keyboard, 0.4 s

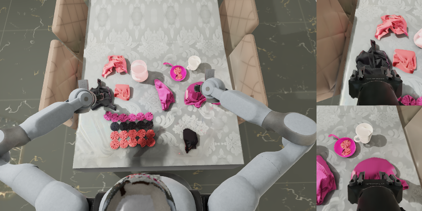R 220 1159 522, 1 91 42, 100 0 -3, 46. L -356 1166 480, -5 90 43, 99 0 10, 54. Camera 1236, -1 94 34, 100 1 0

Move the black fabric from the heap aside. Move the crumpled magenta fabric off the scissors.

R> d6 f7 s6
